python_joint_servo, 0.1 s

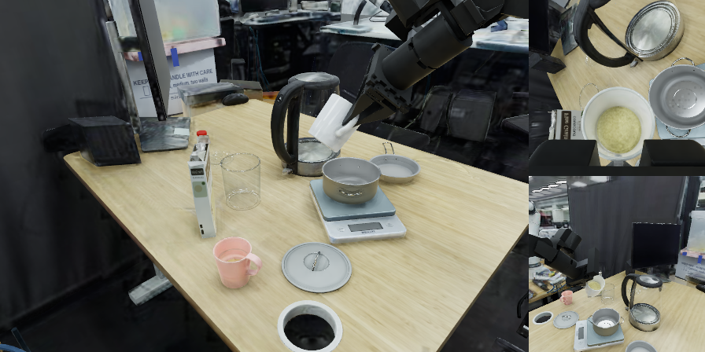R joints 4 110 95 -28 3 58, 523 69 229, 74 1 -68, -55 -57 -61, 7. Camera 207 536 443, 66 -57 -50, -67 -74 -4
arm.servo_j([0.074, 1.919, 1.660, -0.486, 0.044, 1.013])
arm.gripper.move(0.007)

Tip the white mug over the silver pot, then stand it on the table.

arm.servo_j([0.196, 1.920, 1.664, -0.543, 0.235, 0.932])
arm.gripper.move(0.000)
